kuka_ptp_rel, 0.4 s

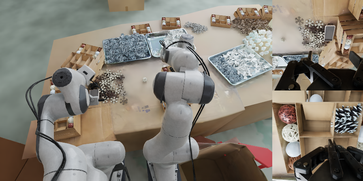R joints 0 15 -18 -116 4 131 -32, 566 -348 181, 0 -2 -100, -18 98 -2, 2. L joints 3 -62 7 -161 3 126 5, 347 230 387, 45 1 -89, -2 100 0, 88. Camera -158 -11 1125, 54 -2 -84, -7 -100 -2

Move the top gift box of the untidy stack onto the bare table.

R: PTP_REL {A1 -1.91, A2 9.93, A3 1.82, A4 14.62, A5 1.67, A6 -5.03, A7 0.33}
R: GRIP(0.0)
